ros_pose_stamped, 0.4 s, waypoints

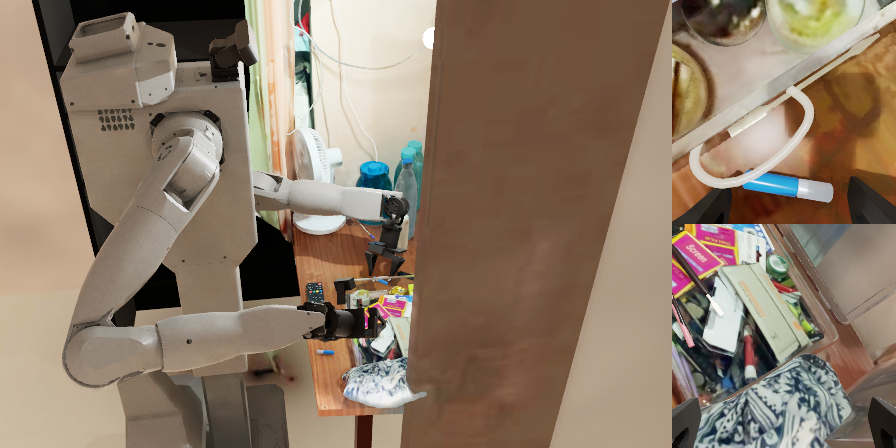R 379 -342 216, 66 48 -58, 74 -51 43, 88. L 499 74 25, -27 -39 -88, -82 57 -1, 61. Camera 144 -1528 1330, 11 82 -56, 99 -13 0
right_pose: {position: {x: 0.3786, y: -0.3416, z: 0.2156}, orientation: {x: -0.739, y: -0.493, z: -0.459, w: 0.017}}
right_gripper: {position: 0.0882}
left_pose: {position: {x: 0.4987, y: 0.0740, z: 0.0248}, orientation: {x: 0.448, y: -0.860, z: 0.115, w: 0.214}}
left_gripper: {position: 0.0610}

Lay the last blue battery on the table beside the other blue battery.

right_pose: {position: {x: 0.3786, y: -0.3417, z: 0.2155}, orientation: {x: -0.739, y: -0.492, z: -0.459, w: 0.018}}
right_gripper: {position: 0.0893}
left_pose: {position: {x: 0.4997, y: 0.0736, z: 0.0135}, orientation: {x: 0.448, y: -0.860, z: 0.116, w: 0.214}}
left_gripper: {position: 0.0612}
